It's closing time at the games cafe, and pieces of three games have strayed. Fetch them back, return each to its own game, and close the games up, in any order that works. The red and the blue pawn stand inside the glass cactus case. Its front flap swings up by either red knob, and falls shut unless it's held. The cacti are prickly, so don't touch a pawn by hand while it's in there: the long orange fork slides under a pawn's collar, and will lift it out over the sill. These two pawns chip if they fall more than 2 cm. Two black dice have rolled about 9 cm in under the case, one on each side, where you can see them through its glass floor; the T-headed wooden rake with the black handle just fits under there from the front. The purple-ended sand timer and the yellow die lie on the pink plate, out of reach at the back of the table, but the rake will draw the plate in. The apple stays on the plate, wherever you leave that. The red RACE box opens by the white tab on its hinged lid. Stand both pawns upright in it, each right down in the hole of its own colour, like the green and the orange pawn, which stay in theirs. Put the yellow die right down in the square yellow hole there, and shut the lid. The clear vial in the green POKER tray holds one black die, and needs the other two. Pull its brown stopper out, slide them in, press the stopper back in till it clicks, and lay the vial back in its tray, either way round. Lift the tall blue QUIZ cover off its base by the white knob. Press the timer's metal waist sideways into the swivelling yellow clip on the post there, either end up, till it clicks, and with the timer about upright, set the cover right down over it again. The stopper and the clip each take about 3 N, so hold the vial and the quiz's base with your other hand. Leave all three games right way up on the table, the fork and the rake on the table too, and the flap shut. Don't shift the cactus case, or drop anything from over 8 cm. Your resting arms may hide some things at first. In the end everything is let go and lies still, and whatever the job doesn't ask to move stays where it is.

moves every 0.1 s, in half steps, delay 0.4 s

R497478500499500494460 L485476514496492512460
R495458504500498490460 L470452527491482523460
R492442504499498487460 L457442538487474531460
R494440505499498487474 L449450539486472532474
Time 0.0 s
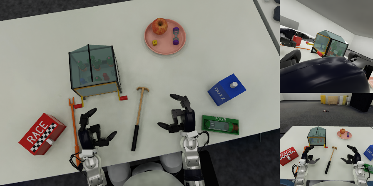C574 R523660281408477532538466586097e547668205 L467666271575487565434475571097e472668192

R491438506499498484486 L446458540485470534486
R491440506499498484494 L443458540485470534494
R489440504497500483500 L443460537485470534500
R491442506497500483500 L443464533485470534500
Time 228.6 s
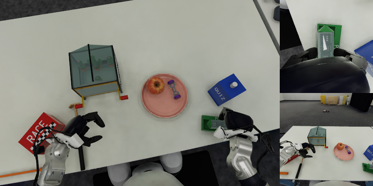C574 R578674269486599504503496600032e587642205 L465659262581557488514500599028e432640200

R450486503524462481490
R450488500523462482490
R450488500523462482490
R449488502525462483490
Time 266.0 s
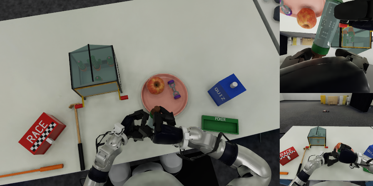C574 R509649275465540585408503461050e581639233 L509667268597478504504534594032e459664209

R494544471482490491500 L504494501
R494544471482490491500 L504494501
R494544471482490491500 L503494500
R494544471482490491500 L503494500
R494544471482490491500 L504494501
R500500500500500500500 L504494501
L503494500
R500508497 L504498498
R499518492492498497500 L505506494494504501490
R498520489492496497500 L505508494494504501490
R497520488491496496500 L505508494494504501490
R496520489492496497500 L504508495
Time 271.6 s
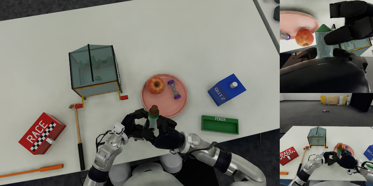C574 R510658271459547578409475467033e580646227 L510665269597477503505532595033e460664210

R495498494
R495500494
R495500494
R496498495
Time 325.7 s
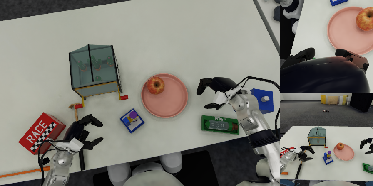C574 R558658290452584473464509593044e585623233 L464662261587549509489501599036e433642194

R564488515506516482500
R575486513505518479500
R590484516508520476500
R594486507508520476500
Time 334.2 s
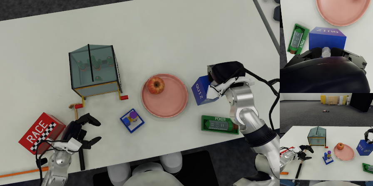C574 R561643299500600500466500594017e582619237 L462662262586551511488499599036e433642194

R426478475
R425478474504496501490
R426476475
R429478475503494500490
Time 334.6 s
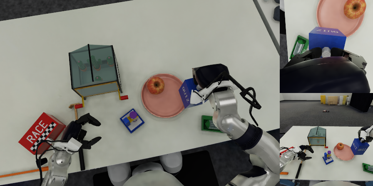C574 R547639295499600501464499593017e579618242 L462662262586551511488499599036e433642194

R428478477503492500490
R429480475503492500490
R429480475504488501490
R429480475503486502490e448490524
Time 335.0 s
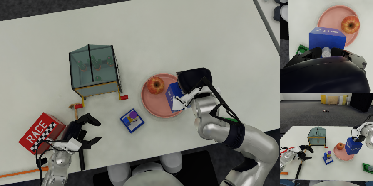C574 R533636290499600501461499592017e572616248 L462662262586551511488499599036e433642194

R432480477502484501490
R431474479504482501490
R429470478506478502490
R434476479504478501490
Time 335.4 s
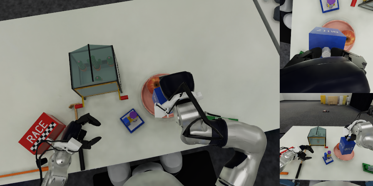C574 R521633285499600501455499589017e563613253 L462662262586551511488499599036e433642194

R434476479502478501490
R431474476502476501490
R435474477503476502490
R441492482503482502490
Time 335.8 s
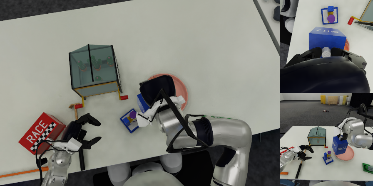C574 R508629280499600501444499583017e554611256 L462662262586551511488499599036e433642194

R443508486503486502490
R460516493503492502490
R480516500
R494518505
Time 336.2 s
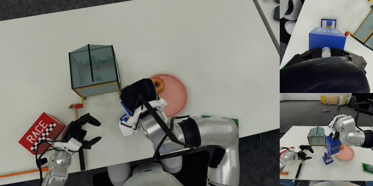C574 R496626276499600501432499573017e545610257 L462662262586551511488499599036e433642194

R494520501
R494528501
R494534498
R493544500
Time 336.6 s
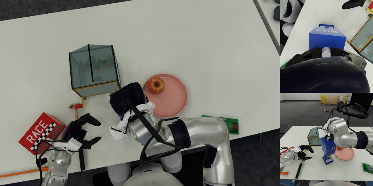C574 R491630275499600501430499571017e542611257 L462662262586551511488499599036e433642194

R493548500
R493548500
R494540498505498504490
R494532498505496504490
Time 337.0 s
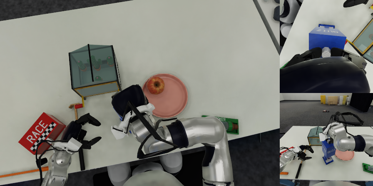C574 R491636275499600500430500572017e542615257 L462662262586551511488499599036e433642194

R494516498505496504490e497528498
R491512498506496502490
R491508498506496502490
R492508501
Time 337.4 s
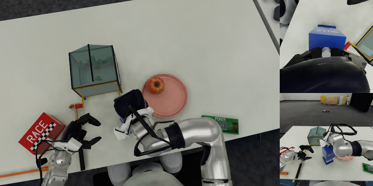C574 R492645275499600500430500572017e542621258 L462662262586551511488499599036e433642194

R493512500
R493512500
R493512500
R493508500
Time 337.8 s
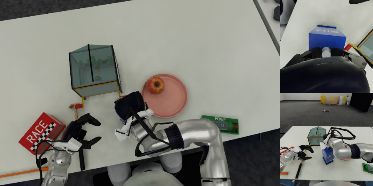C574 R492649275499600501430499571017e542625257 L462662262586551511488499599036e433642194

R491504498
R492498497
R492496497
R494496498
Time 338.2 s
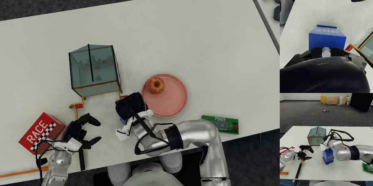C574 R492652275499600501430499571017e542628257 L462662262586551511488499599036e433642194

R492496497
R492494497
R494496498
R496496499
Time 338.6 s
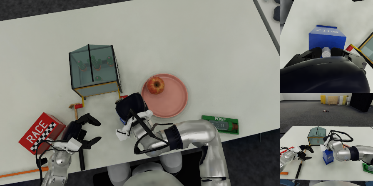C574 R492652275500600501430499571017e542628257 L462662262586551511488499599036e433642194

hold
hold
hold
hold
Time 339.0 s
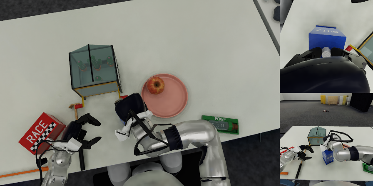C574 R491652275499600502429498571017e542628257 L462662262586551511488499599036e433642194

hold
R502506497500502500490
R502510494
R504512495
R502512497
R503510500
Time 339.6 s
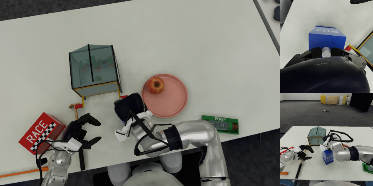C574 R491652275498600503429497570017e542628257 L462662262586551511488499599036e433642194

R502512501
R502514501
R502514501
R502512501
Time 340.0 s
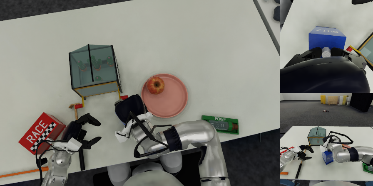C574 R491653274498600503429497571017e542629257 L462662262586551511488499599036e433642194

R502512501e499520494
R502510501e499518494
hold
hold
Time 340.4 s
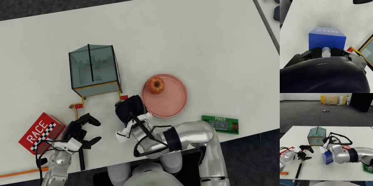C574 R491655274498600502429497571017e542631256 L462662262586551511488499599036e433642194

hold
hold
hold
R500500500498502499529
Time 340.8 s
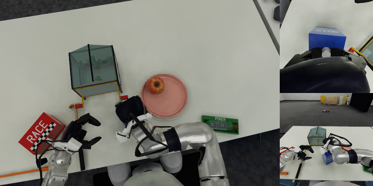C574 R491656274498600502429497571017e542633256 L462662262586551511488499599036e433642194

R500500500498502499529
R500500500500502500521
R500500500500500500514
R501476498500500500510
R504454498500498500508
R532452501498500499507
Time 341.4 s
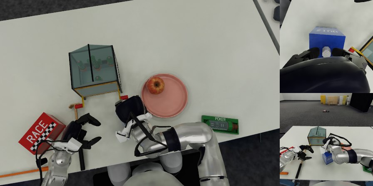C574 R491656275498600502430497571028e542633256 L462662262586551511488499599036e433642194

R560466502497500500506
R550482500497498500505
R551492495497496500505
R554498498496498499505
